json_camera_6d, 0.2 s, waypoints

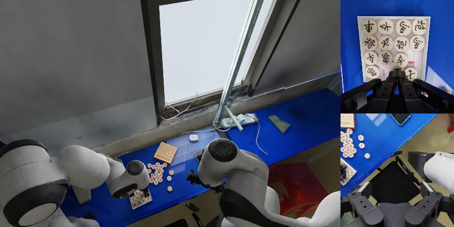R 136 296 699, 1 62 78, 94 27 -22, 85. L -142 434 992, 2 62 78, -41 -71 58, 1. Camera 1077, -2 -62 -78
{"right": {"position": [0.136, 0.296, 0.699], "rotation": [0.352, -0.734, 0.581, 0.936, 0.272, -0.224], "gripper": 0.085}, "left": {"position": [-0.142, 0.434, 0.992], "rotation": [-0.914, 0.329, -0.238, -0.406, -0.711, 0.575], "gripper": 0.001}}

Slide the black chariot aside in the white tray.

{"right": {"position": [0.136, 0.296, 0.699], "rotation": [0.352, -0.734, 0.581, 0.936, 0.271, -0.224], "gripper": 0.085}, "left": {"position": [-0.148, 0.429, 1.000], "rotation": [-0.914, 0.324, -0.244, -0.405, -0.710, 0.576], "gripper": 0.000}}
